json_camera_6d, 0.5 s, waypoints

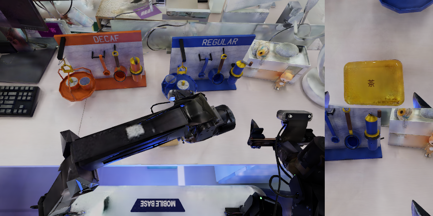R 313 45 563, -1 -59 81, 100 1 2, 87. L 34 50 596, -21 -1 98, 98 3 21, 85. Camera 716, 2 -48 -88
{"right": {"position": [0.313, 0.045, 0.563], "rotation": [0.016, -0.809, -0.588, 1.000, 0.006, 0.019], "gripper": 0.087}, "left": {"position": [0.034, 0.050, 0.596], "rotation": [0.033, -0.999, 0.000, 0.977, 0.032, 0.211], "gripper": 0.085}}

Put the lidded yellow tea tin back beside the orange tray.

{"right": {"position": [0.312, 0.045, 0.563], "rotation": [0.016, -0.809, -0.588, 1.000, 0.006, 0.019], "gripper": 0.087}, "left": {"position": [0.033, 0.048, 0.614], "rotation": [0.026, -1.000, -0.008, 0.974, 0.023, 0.226], "gripper": 0.086}}
